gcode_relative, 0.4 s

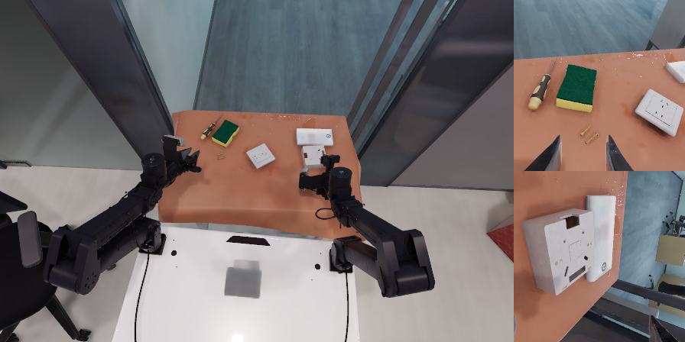R 307 -246 119, 85 11 -51, 50 7 86, 84. L 292 207 169, 86 -38 -36, -31 -92 23, 27. Camera -177 -40 979, 46 3 -89, 9 -100 1

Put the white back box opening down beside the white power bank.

M2
